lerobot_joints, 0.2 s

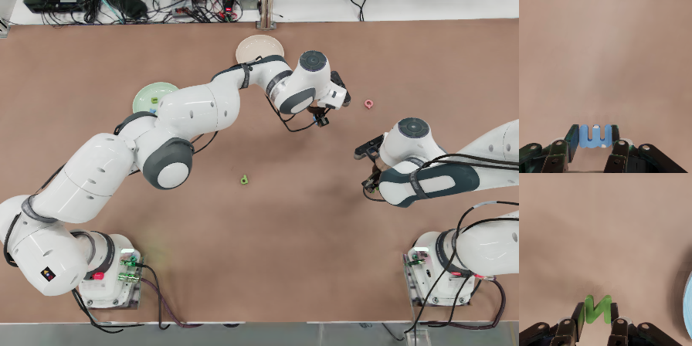R joints 17 -8 23 -171 11 157 0, 219 -349 55, -11 -6 -99, 49 -87 -1, 28. L joints -46 67 -19 -50 16 128 10, 474 -173 69, 9 -23 -97, -94 -34 -1, 35. Camera -89 30 1057, 34 1 -94, -1 -100 -1
{"right_j1.pos": 16.9, "right_j2.pos": -8.0, "right_j3.pos": 23.4, "right_j4.pos": -170.9, "right_j5.pos": 11.1, "right_j6.pos": 156.7, "right_j7.pos": 0.3, "right_grip.pos": 34, "left_j1.pos": -46.2, "left_j2.pos": 67.5, "left_j3.pos": -18.7, "left_j4.pos": -49.6, "left_j5.pos": 16.0, "left_j6.pos": 127.9, "left_j7.pos": 10.0, "left_grip.pos": 42}

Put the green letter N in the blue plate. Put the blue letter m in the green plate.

{"right_j1.pos": 17.1, "right_j2.pos": -10.2, "right_j3.pos": 23.4, "right_j4.pos": -171.5, "right_j5.pos": 12.2, "right_j6.pos": 156.2, "right_j7.pos": 0.0, "right_grip.pos": 0, "left_j1.pos": -46.0, "left_j2.pos": 66.6, "left_j3.pos": -18.9, "left_j4.pos": -51.9, "left_j5.pos": 15.9, "left_j6.pos": 128.0, "left_j7.pos": 9.9, "left_grip.pos": 0}
